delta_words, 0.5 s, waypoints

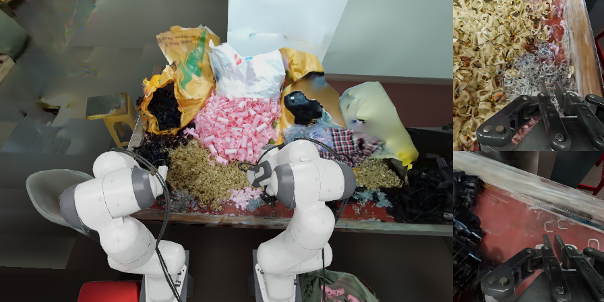R 264 1200 438, 16 87 -47, -94 0 -33, 12. L -241 1168 458, 61 80 -2, -5 1 -100, 18. Camera 1241, 2 84 54, 100 -2 0

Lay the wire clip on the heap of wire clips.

R right 1 down 1 away 2 tipaway 0 open 1 L left 14 down 15 away 6 cw 1 tipleft 2 close 18
